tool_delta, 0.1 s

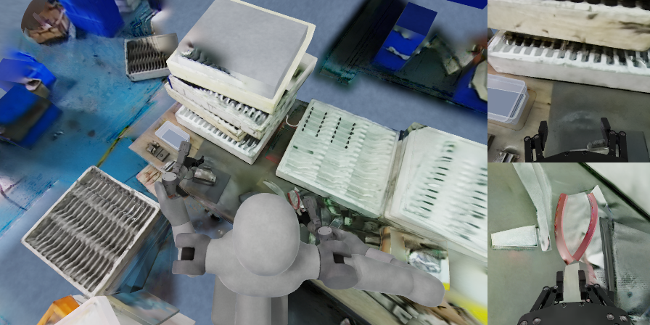R 298 1291 275, -24 77 59, 93 0 37, 19. L -242 1115 525, 25 57 78, 95 2 -32, 71. Camera 1312, 0 92 40, 100 0 0

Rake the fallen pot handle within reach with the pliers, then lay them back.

R497499501500500500514
